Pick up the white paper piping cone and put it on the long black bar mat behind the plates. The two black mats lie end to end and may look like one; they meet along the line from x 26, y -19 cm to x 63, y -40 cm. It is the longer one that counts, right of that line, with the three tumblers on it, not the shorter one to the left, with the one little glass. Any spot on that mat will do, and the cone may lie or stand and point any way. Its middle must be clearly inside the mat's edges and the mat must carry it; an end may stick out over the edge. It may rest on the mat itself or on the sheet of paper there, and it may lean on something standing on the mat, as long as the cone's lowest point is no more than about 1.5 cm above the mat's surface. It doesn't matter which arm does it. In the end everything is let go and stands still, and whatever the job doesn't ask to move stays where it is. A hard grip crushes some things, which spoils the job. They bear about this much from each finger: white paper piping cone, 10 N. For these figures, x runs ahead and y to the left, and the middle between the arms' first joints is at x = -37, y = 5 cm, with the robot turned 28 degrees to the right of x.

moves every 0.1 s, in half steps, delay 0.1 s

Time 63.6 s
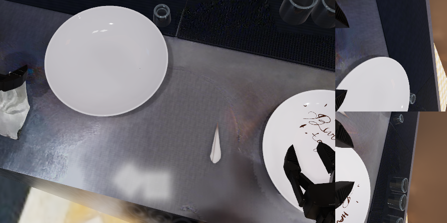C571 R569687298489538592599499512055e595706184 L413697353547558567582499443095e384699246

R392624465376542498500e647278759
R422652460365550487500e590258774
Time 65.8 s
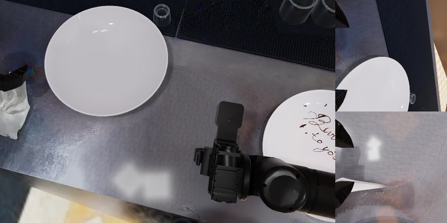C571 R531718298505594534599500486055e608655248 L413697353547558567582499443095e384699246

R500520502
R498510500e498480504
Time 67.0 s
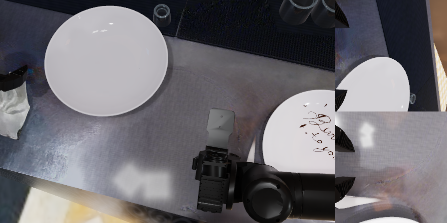C571 R533714294522590538597484482040e601641255 L413697353547558567582499443095e384699246

R549434447521504445500
R546472456514502457500e372378508
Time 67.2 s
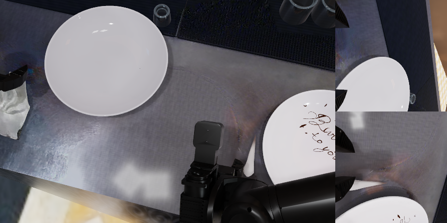C571 R536707289539581544592468478039e588621259 L413697353547558567582499443095e384699246

R539496476512500469500e394434511
R525506487505502484500
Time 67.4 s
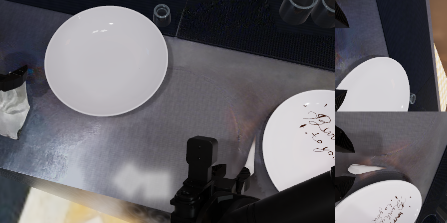C571 R540705285549573547587457476039e577610260 L413697353547558567582499443095e384699246

R510504494502500494500
hold
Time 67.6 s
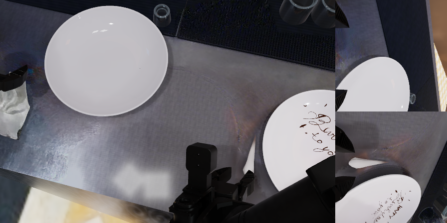C571 R542705284553570548585453475039e571608261 L413697353547558567582499443095e384699246

hold
hold
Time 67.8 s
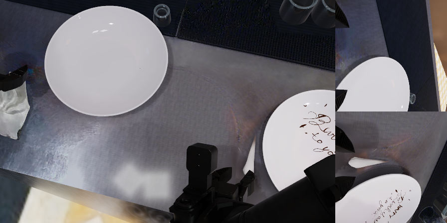C571 R543705284553570548585453475039e571608261 L413697353547558567582499443095e384699246

hold
R506512506
R513524511
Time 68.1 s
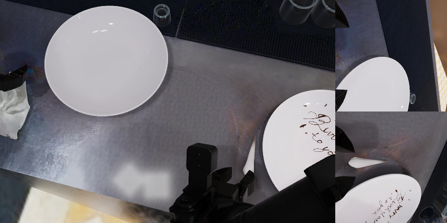C571 R543706284553570549585453475039e571608261 L413697353547558567582499443095e384699246

R523542519498504500500
R531552526e489514513
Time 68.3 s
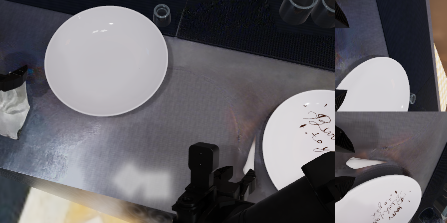C571 R544708286553570549585453475039e571609262 L413697353547558567582499443095e384699246

R531546522e487512511
R525532517
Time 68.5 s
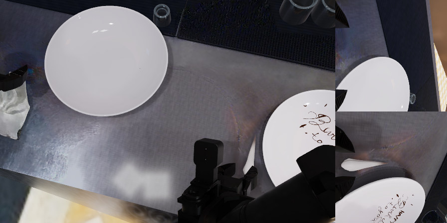C571 R547714288553570547585454474039e570610263 L413697353547558567582499443095e384699246

R515522511
R510518507
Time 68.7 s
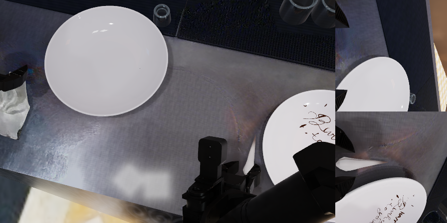C571 R549716290554570547584453474039e569611263 L413697353547558567582499443095e384699246

R506510504
R502504502
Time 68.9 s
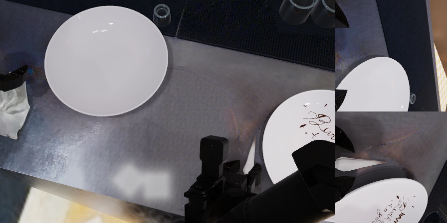C571 R550718291554570547584453474039e569611264 L413697353547558567582499443095e384699246

hold
hold
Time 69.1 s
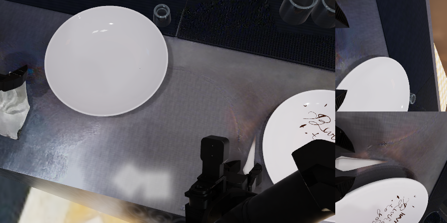C571 R550718291554570547584453474039e569612264 L413697353547558567582499443095e384699246

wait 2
R500502502
R502504502
R502504502
R504504502
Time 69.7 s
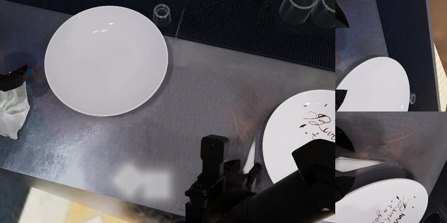C571 R550718291554570547584453473039e569612264 L413697353547558567582499443095e384699246

R502504502
R504504502
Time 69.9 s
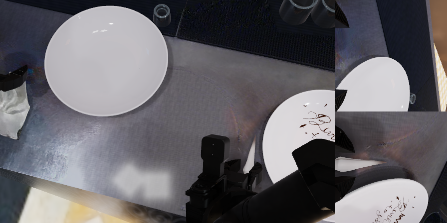C571 R551718291554570547584453473039e569612264 L413697353547558567582499443095e384699246

R502504502
R504504502
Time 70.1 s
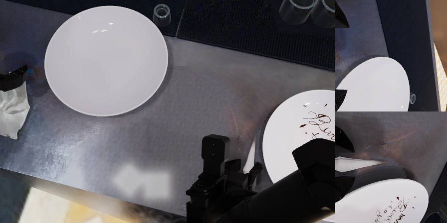C571 R551719291554570547584453473039e570612264 L413697353547558567582499443095e384699246

R500500500
hold
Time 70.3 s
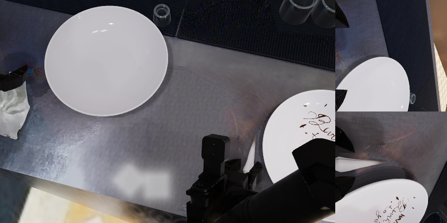C571 R551719292553570548584453474039e570612264 L413697353547558567582499443095e384699246

hold
hold
R500500500500500500480
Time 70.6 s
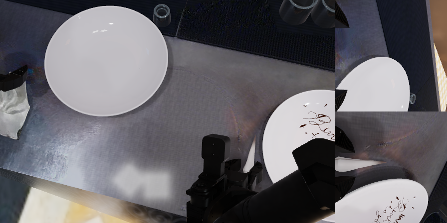C571 R551719292554570547584453473039e570612264 L413697353547558567582499443095e384699246

R500500500500500500480
R500500500500500500484
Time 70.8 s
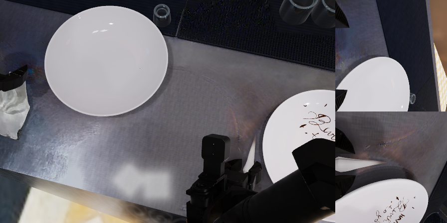C571 R551719292554570547584453473030e570612264 L413697353547558567582499443095e384699246

R500498500500500500494
hold
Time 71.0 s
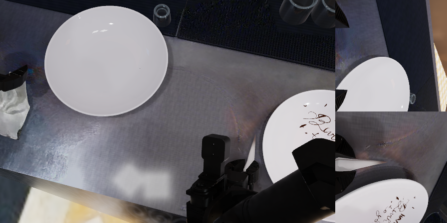C571 R551719292554570547584453474021e570612264 L413697353547558567582499443095e384699246

hold
R496488496
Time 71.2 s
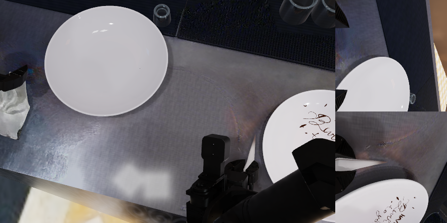C571 R551719292554570547584453474020e570612264 L413697353547558567582499443095e384699246

R490480493
R486454495
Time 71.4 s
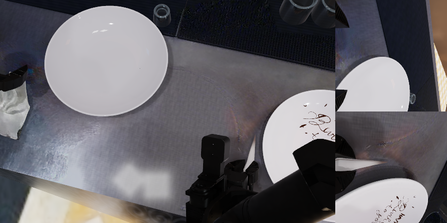C571 R550717291554570547584453473020e570611264 L413697353547558567582499443095e384699246

R486434499
R491432510
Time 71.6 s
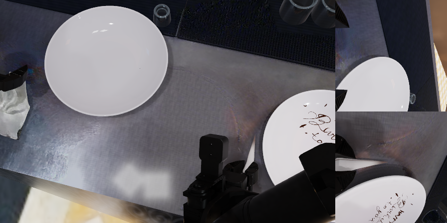C571 R549713290554570547584453474020e571608261 L413697353547558567582499443095e384699246

R497446514
R501470510
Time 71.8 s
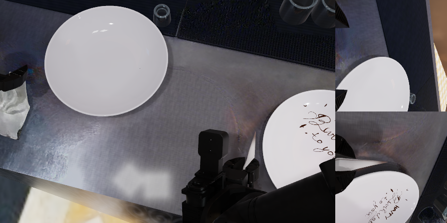C571 R548707291554570547584453474020e574605257 L413697353547558567582499443095e384699246

R500488506
hold
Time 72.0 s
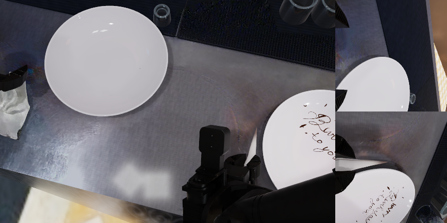C571 R548704292553570547584453474020e576603256 L413697353547558567582499443095e384699246

hold
R503498522500496500495
R506496546500492500495
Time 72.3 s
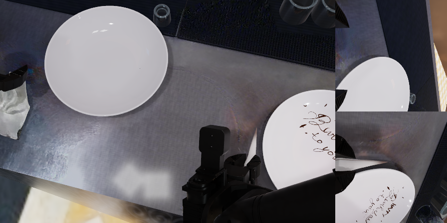C571 R548704292553570548585453475020e576603255 L413697353547558567582499443095e384699246

R510494584502486500495
R513496607502480500495
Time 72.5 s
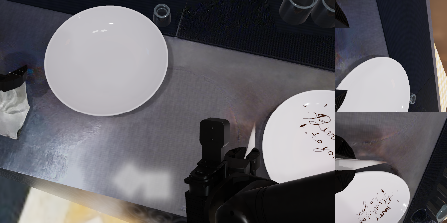C571 R548704298551570550586453479018e577603254 L413697353547558567582499443095e384699246

R520496623502478500495
R522496627502478500495
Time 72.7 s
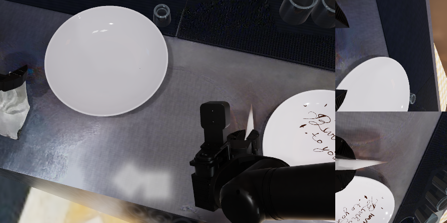C571 R549704309546570554587454486017e578602253 L413697353547558567582499443095e384699246

R523496629502478500508e521526511
R521498629502478498500e519536519
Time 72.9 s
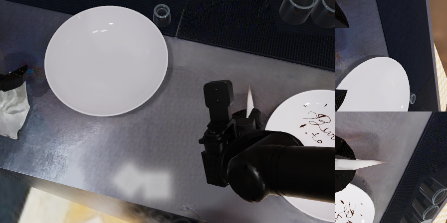C571 R551704322541570558588453494016e579603253 L413697353547558567582499443095e384699246

R518506627500478500500
R517506629500478500500
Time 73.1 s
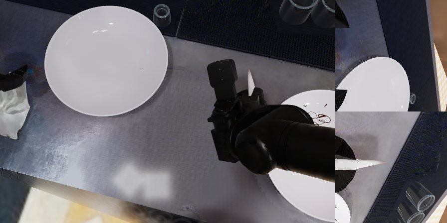C571 R552704335535570562588453502016e580606256 L413697353547558567582499443095e384699246

R521508629502480500500
R520510627502482500500e492558540
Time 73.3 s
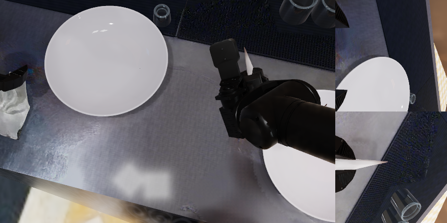C571 R553705348529570565588454510016e579609259 L413697353547558567582499443095e384699246

R520516625500486498500e488572547
R516522625500488502500
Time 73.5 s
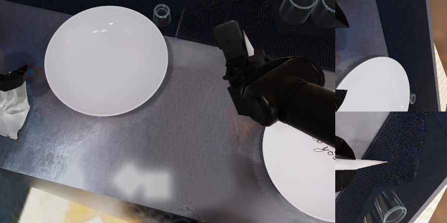C571 R555706361526570567587453516016e577614263 L413697353547558567582499443095e384699246

R511528608500494500500
R516534587
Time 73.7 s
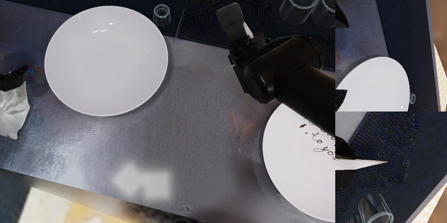C571 R556708373522570568587454520016e573621267 L413697353547558567582499443095e384699246

R511538552e481570527
R509536526e505560516
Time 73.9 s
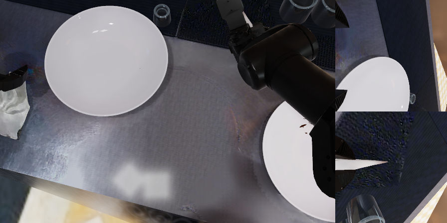C571 R557711381523570568586453520016e569627271 L413697353547558567582499443095e384699246

R500532508
R496522504
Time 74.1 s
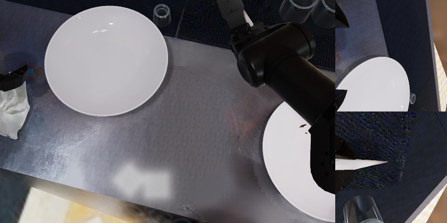C571 R558715383523570568586453519017e569633272 L413697353547558567582499443095e384699246

R496510502
R496504502
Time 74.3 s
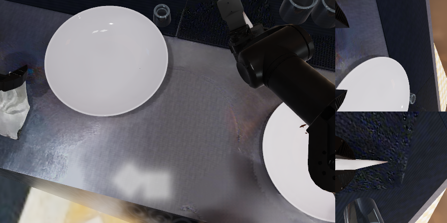C571 R558716383523570567586453519017e569634273 L413697353547558567582499443095e384699246

hold
hold
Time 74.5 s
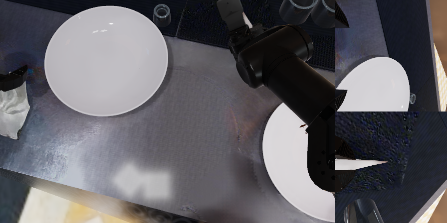C571 R558717383523570567586453519017e569634273 L413697353547558567582499443095e384699246

hold
hold
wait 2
